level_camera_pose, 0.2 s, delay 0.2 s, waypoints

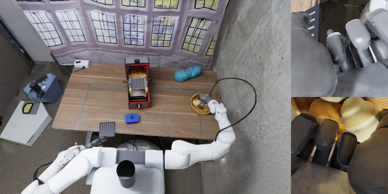R 500 1297 722, 0 100 1, -26 0 -97, 51, tips -50 -135 238, -48 -200 239, -15 -137 142, 7 -135 145, 23 -142 130. L -282 1330 408, 88 11 46, -7 99 -10, 37, tips -39 141 231, -38 189 233, -12 139 145, 10 140 147, 28 145 133. Camera 1350, 2 86 52, 100 -2 0
R625824431500600501474500403051t500500500i500500500m500500500r500500500l500500500 L430832352588511546493599490037t500500500i500500500m500500500r500500500l500500500

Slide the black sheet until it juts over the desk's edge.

R625829430500600500474500403007t500501500 L430835353588511547493599490036
